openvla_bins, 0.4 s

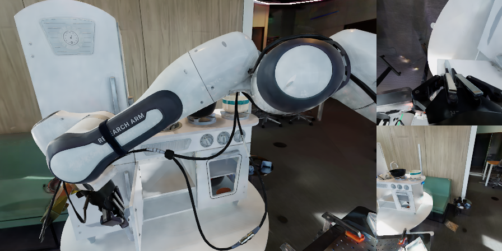R -185 276 549, 36 85 39, -21 -33 92, 13. Camera 518, -3 -95 -31

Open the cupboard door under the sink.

127 128 127 128 128 129 121
